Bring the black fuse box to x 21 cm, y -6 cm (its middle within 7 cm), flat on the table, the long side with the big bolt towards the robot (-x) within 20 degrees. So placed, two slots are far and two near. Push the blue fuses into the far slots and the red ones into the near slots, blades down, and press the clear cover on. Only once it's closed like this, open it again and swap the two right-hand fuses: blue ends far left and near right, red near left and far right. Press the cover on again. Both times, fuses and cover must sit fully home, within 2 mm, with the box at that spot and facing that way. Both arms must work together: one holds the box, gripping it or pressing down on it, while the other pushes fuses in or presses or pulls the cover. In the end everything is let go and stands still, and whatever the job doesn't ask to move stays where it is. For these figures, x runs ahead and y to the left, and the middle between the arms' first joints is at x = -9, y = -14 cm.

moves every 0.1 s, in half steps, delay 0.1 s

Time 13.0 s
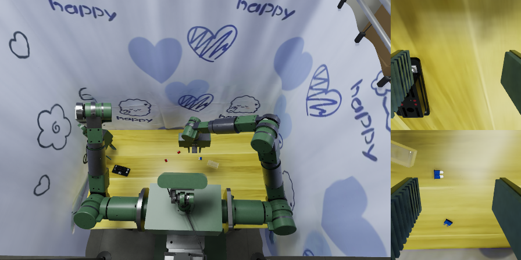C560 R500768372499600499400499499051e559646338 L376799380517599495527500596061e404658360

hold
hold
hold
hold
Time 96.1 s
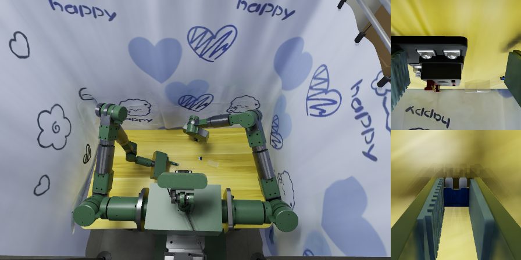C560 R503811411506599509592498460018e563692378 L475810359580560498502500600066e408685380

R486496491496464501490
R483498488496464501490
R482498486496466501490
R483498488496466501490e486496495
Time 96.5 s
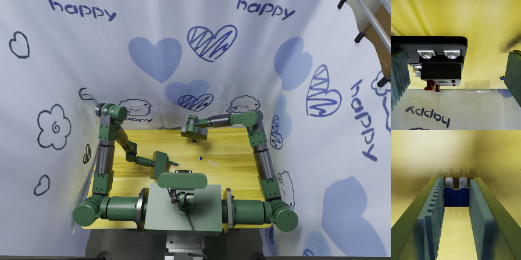C560 R499810408503600506599498490018e564694379 L475810359580560498502500600066e408685380

R480500487496464501490e482494493
R480498487496464501490
R482500486496466501490
R482500486496466501490
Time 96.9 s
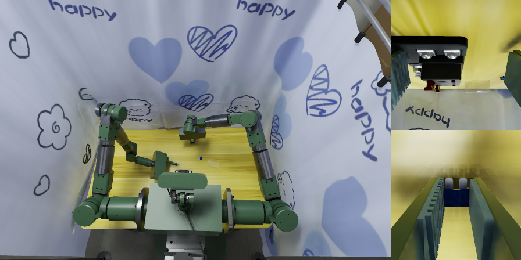C560 R495810405500600503599499517018e563694378 L475810359580560498502500600066e408685380

R483500488496468501490e482498493
R484504489496470501490e478492491
R490506493497478500490
R494510495497488500490
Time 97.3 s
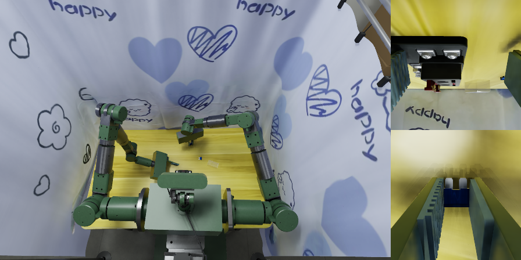C560 R492810403499600501593500538018e560695378 L475810359580560498502500600066e408685380

R496510498500494500490
R499510498e488494494
R500506500e488490494
R500504500
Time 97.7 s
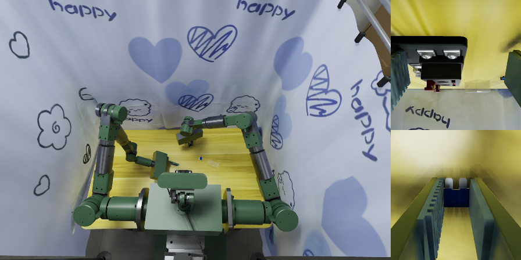C560 R492813403500600500592500540018e559696378 L475810359580560498502500600066e408685380

R500502500500498500515
R500500500500498500515
R500500500500500500505
hold
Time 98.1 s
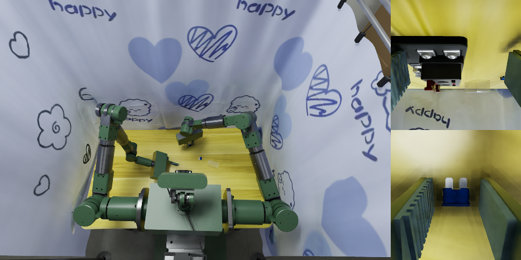C560 R492813403500600500592500540032e558695377 L475810359580560498502500600066e408685380

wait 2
R500496500504500502506
R502494499508500504506
R500488500516500508500
R500484500524500512500
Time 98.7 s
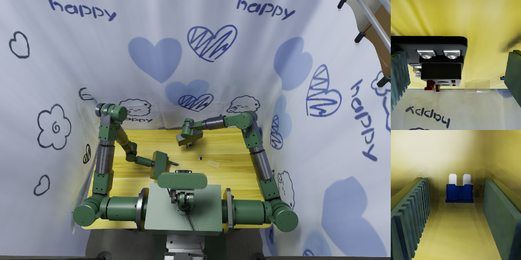C560 R492813402497600505592500540038e558692376 L475810359580560498502500600066e408685380

R501484502530498513500
R502484503533498513500
R501486502535498513500
R501488502535498513500e478466471
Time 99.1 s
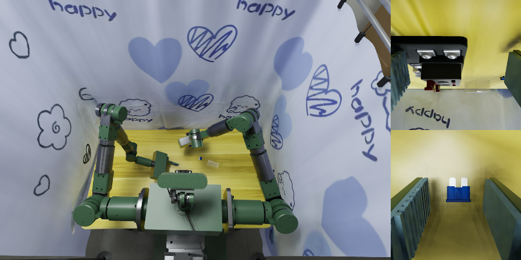C560 R492809403487595528592502539038e556679369 L475810359580560498502500600066e408685380

R504492499534496512500e529514521
R500494497534496515500
R498494497534496515500
R499496498534498515500e537572552
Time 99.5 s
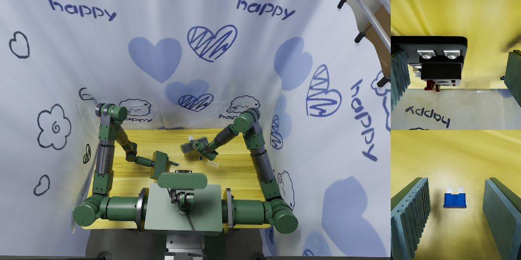C560 R492807403476580554592500540038e557682371 L475810359580560498502500600066e408685380

R499498496534498515500e526582548
R501498494532500516500
R501498494532500516500
R501502494533498513500
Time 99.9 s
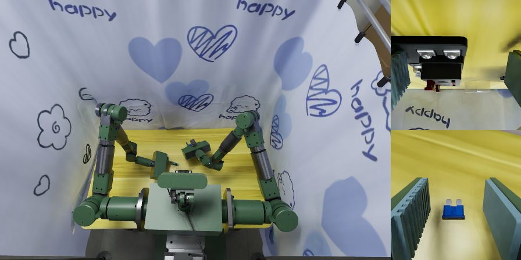C560 R492806403468560573592501540038e559697378 L475810359580560498502500600066e408685380

R499504496530498513500
R498504494528500514500e466572505
R499506496519500508500
R499510496507498502500
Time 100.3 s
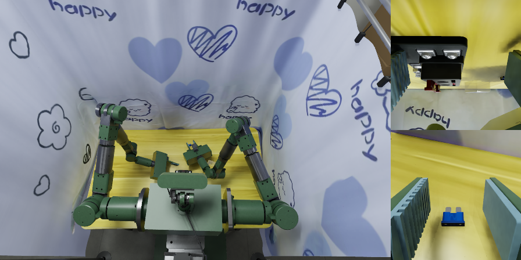C560 R493806403463543583592501540038e553709379 L475810359580560498502500600066e408685380

R500506500504500502500
R500504500505500504500
R500504500e476502491
R500504500e474494489
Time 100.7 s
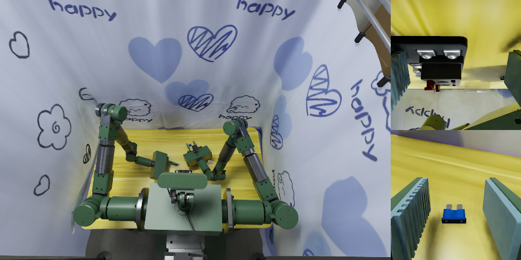C560 R492808402462538584591501541038e551712379 L475810359580560498502500600066e408685380

R498502501
R500504500503500500500
hold
hold
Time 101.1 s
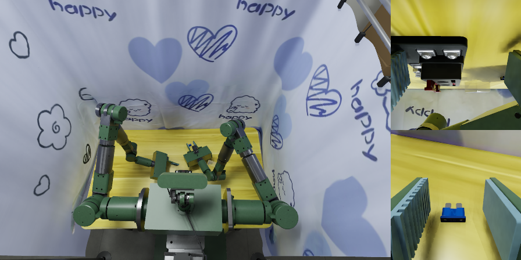C560 R493808403462537585591500541038e548712378 L475810359580560498502500600066e408685380

hold
hold
R498506501500502500489
R497512502500502500490
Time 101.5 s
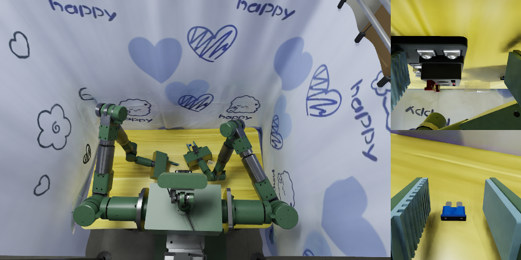C560 R492809403462537585592501540031e548713378 L475810359580560498502500600066e408685380

R496512501
R497510500
R498508501
R500506500e488498494
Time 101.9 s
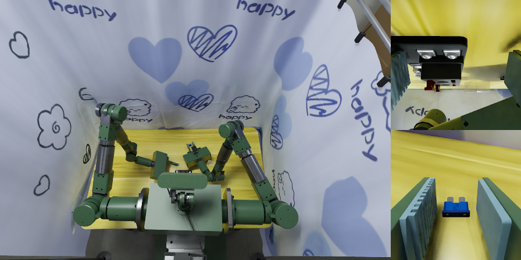C560 R492811403463537585592500540028e547715378 L475810359580560498502500600066e408685380

R500504500500500500481e488496494
R500502500500500500481
R499500498500500500492
R499500498500500500492
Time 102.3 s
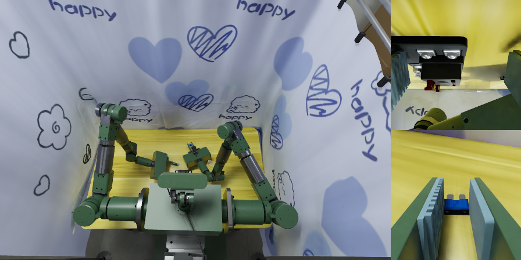C560 R492811403463537585592501540018e546714377 L475810359580560498502500600066e408685380

R500502500500500500492
R500494500
R502486499499500498490
R500480500496500498490
R500474500493500498490
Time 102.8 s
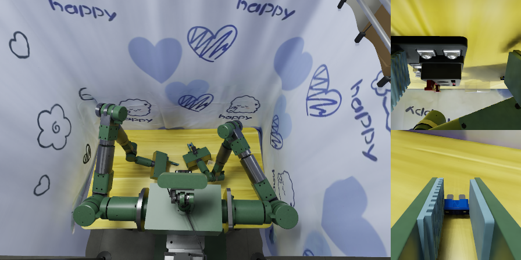C560 R491809402463539584592501540018e546711377 L475810359580560498502500600066e408685380

R501472502495500496490
R501470502496500498490
R500474500496500498490e528478507
R500474503495502496490e530480507
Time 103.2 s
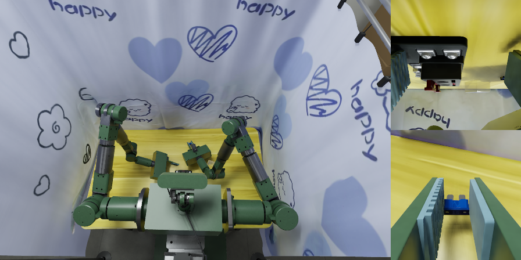C560 R491803402464543583592500540018e550704377 L475810359580560498502500600066e408685380

R501474502493502498490
R500474500494500499490
R500484500481522537490
R501494502467544575490
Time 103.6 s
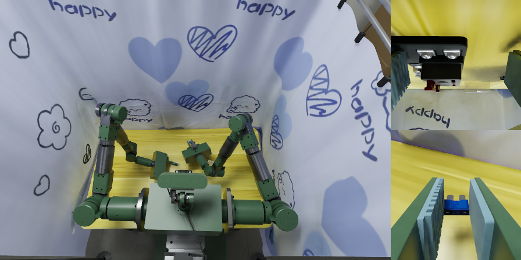C560 R491798402465547581593514533018e558703379 L475810359580560498502500600066e408685380

R503504500462548585490
R503504500462550585490e558570524
R503504500463550584490e540560512
R500500500465548582490
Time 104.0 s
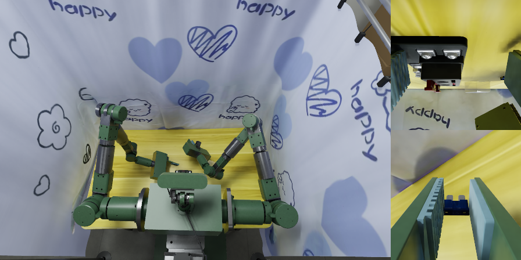C560 R491798402464547581566574486018e572717385 L475810359580560498502500600066e408685380

R503502500463548584490
R501502502463548584490e497492500
R500500493476526541490e484462495
R499498486487502500490
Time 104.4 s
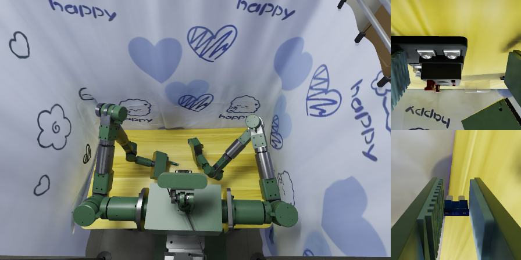C560 R492798402466549580512587452018e574719386 L475810359580560498502500600066e408685380

R499498478482498493490
R501498474478500491490e482424486
R502496476480500493490e473408481
R499494476481498492490
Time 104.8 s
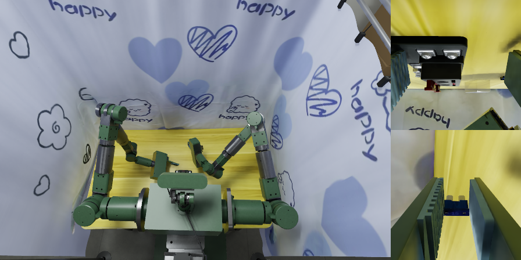C560 R492798397468562571517578440018e572707384 L475810359580560498502500600066e408685380

R499496473480500490490
R499496473478500491490e485424474
R499498486486500495490e475426471
R500496487488500494490
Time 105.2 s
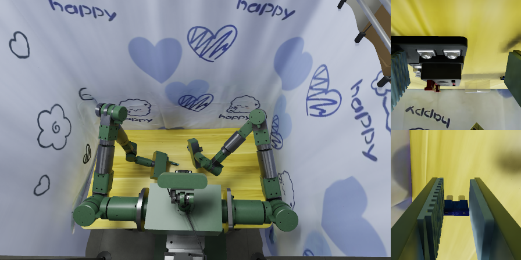C560 R491798392471573562521568430018e570694380 L475810359580560498502500600066e408685380

R501498474481498492490
R499496473480498493490e486434468
R501498484486500495490e476438465
R501496484488500494490
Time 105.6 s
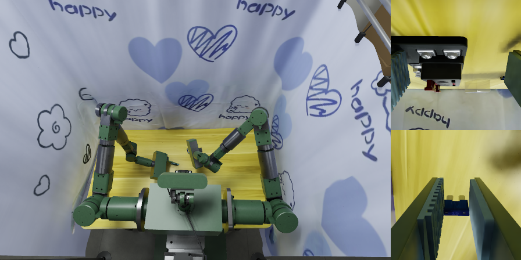C560 R491797387475582551525557421018e567682374 L475810359580560498502500600066e408685380

R501498474481500492490
R499496473478500491490e485450467
R499498486486500495490e479454466
R500496487489500496490
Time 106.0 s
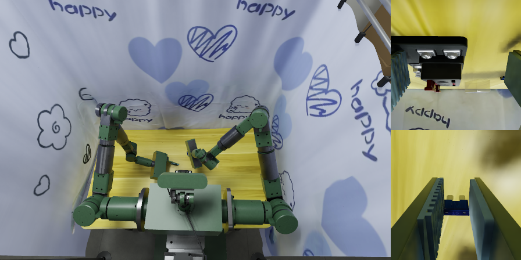C560 R491797382479589539528544415018e565674369 L475810359580560498502500600066e408685380

R501498474481500492490
R501498472478500491490
R499498483486500495490e485474477
R499498483486500495490e483476478
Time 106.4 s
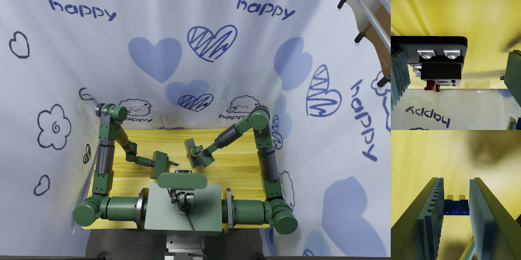C560 R491797376483595527530531410018e563670366 L475810359580560498502500600066e408685380

R502498476481500492490
R501500472478502491490
R501500482486500495490
R501498482485500497490e495496496
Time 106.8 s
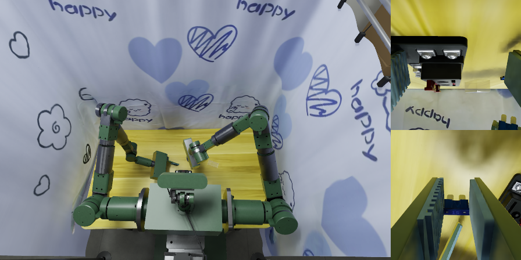C560 R491797372488598515532518407018e562670365 L475810359580560498502500600066e408685380

R501498474480500493490e493500498
R501498474478502491490
R501500482485500494490
R499500483486500495490e489502498
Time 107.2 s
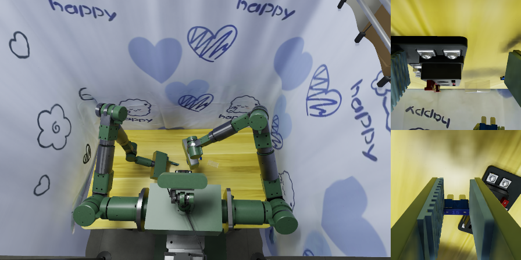C560 R492797367493600501533504406018e562671366 L475810359580560498502500600066e408685380

R500500477485500494490e486500495
R501500479485500494490
R500498480485500494490
R499498483486500495490e486502498
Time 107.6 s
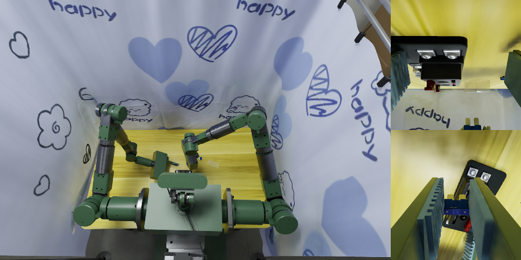C560 R492796362498599489533490406018e561673367 L475810359580560498502500600066e408685380

R501500484488498497490e483496491
R501500492492500496490
R500500497499456506490
R502502499501408514490
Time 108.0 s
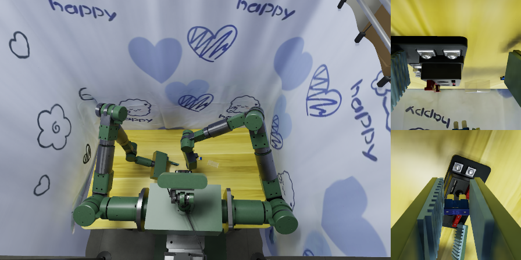C560 R491796360500599484548486413018e560675368 L475810359580560498502500600066e408685380

R500500500499400516490e512520516
R499500498499402516490e505508506
R500500500501402517490
R500502500501400517490
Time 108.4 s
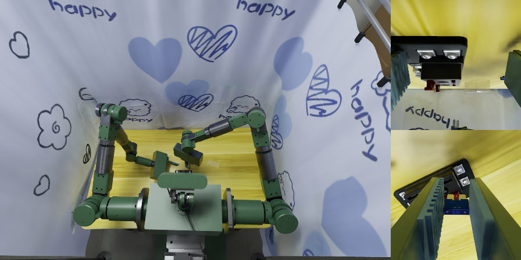C560 R491796360500599484594494465018e562679371 L475810359580560498502500600066e408685380

R498506501499446508490e487488490
R497510500498494501490e475478481
R497508500
R496508501
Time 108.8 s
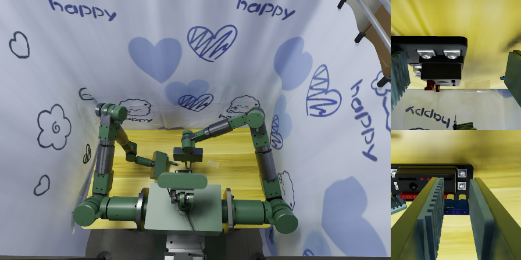C560 R491797360499599483600500497018e562679371 L475810359580560498502500600066e408685380

R497508500e478486484
R498508501e474480479
R498506501
R497506500
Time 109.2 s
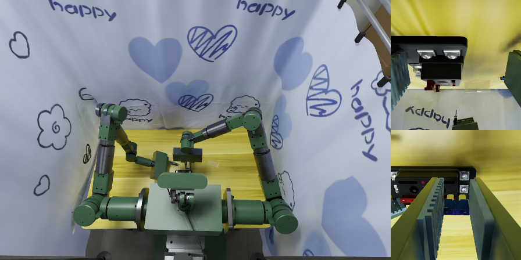C560 R490799360499599483600500497018e558676368 L475810359580560498502500600066e408685380

R497506500
R498506501e484492489
R500506500e483488488
R500504500
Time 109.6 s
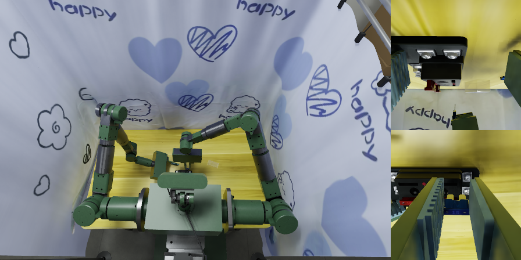C560 R490800360499599483600500497018e556676367 L475810359580560498502500600066e408685380

R497504500
hold
R500504500
R500504500
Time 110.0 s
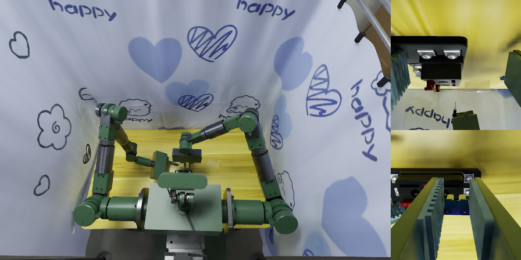C560 R490800360499599483600500497018e555676367 L475810359580560498502500600066e408685380

R498504501e488494491
R497504500e486494491
R500504500
R500504500
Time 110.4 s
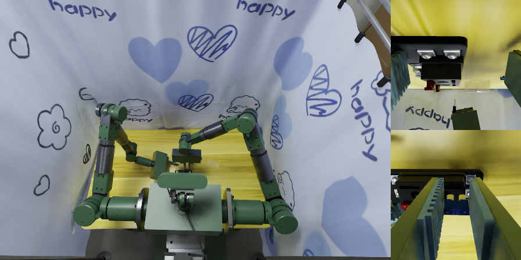C560 R489801360499599483600500497018e553675366 L475810359580560498502500600066e408685380

R497504500
hold
hold
hold
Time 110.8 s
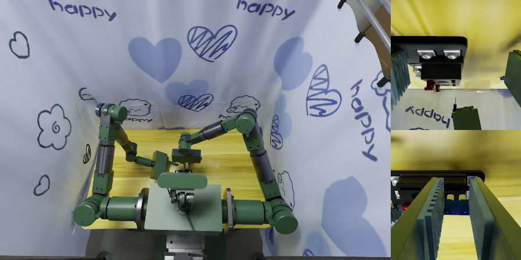C560 R489802360499599483600500497018e553675366 L475810359580560498502500600066e408685380

hold
R500502500
R500504500
R499504498
R499506498
R497506500
hold
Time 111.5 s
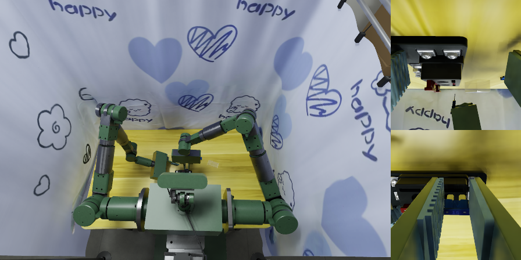C560 R489803360499599483600500497018e552676366 L475810359580560498502500600066e408685380

R499502498
R497504500
R497504500
R499504498
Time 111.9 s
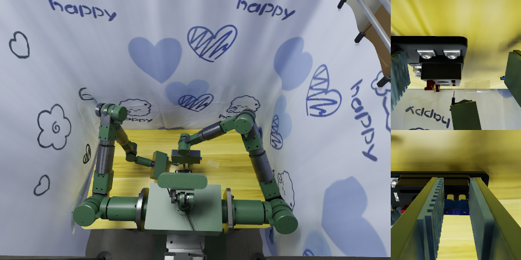C560 R488803360499599483600500497018e552676366 L475810359580560498502500600066e408685380

R499504498
R499504498
hold
hold
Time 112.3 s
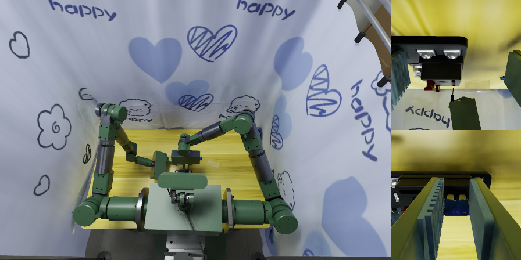C560 R488804359499599483600500497018e551677366 L475810359580560498502500600066e408685380

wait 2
R500504500
R500506500
R500506500
R500504500
R501504502
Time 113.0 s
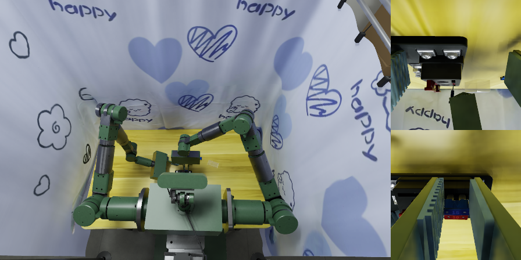C560 R488805359499599483600500497018e551677366 L475810359580560498502500600066e408685380

hold
R500504500
R500504500
R500504500
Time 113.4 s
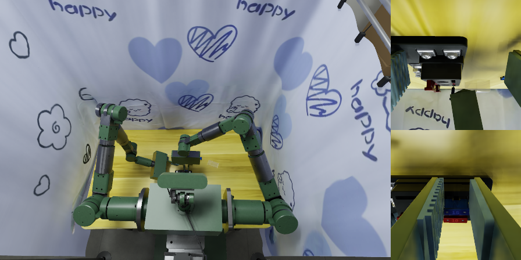C560 R488806360499599483600500497018e550678366 L475810359580560498502500600066e408685380

R500506500
R500506500
R500504500
R500504500
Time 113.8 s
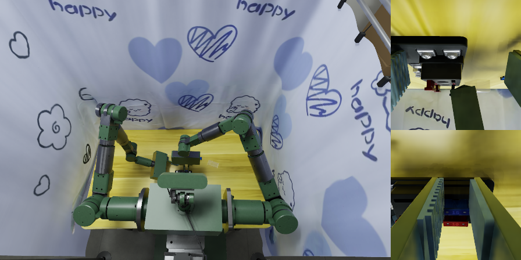C560 R488807359499599483600500497018e550679367 L475810359580560498502500600066e408685380

R500504500
Re504510509
Re506508508
hold
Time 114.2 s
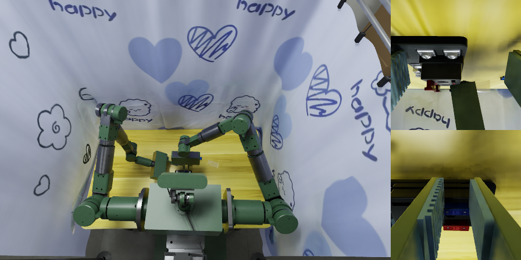C560 R488808359499599483600500498018e550680367 L475810359580560498502500600066e408685380

hold
hold
R500500500500500500514
R500500500500500500510
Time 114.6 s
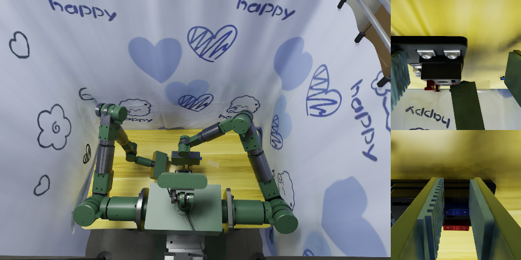C560 R488808359499599483600500498022e550680367 L475810359580560498502500600066e408685380

hold
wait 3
R500496500 L498502501
R500490500
R500486500
